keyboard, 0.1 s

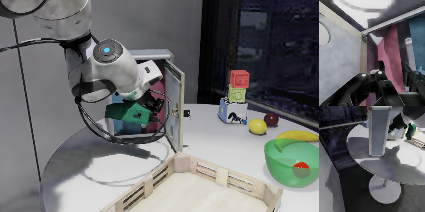R -29 378 913, 27 71 66, -92 -2 39, 30. Camera 473, 0 37 93, 100 0 0

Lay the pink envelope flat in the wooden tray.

-
